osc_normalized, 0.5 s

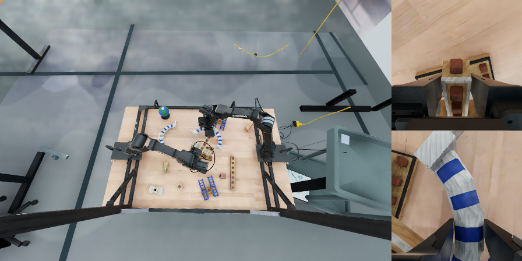R 160 -34 95, -3 33 -94, 100 9 0, 27. L -65 30 74, 30 -18 -94, 52 85 0, 32. Camera -290 22 1046, 41 1 -91, 2 -100 0

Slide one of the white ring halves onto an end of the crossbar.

[-0.040, 0.005, -0.058, 0.014, 0.000, 0.023, 1.00, 0.000, 0.000, 0.000, 0.000, 0.000, 0.000, 1.00]
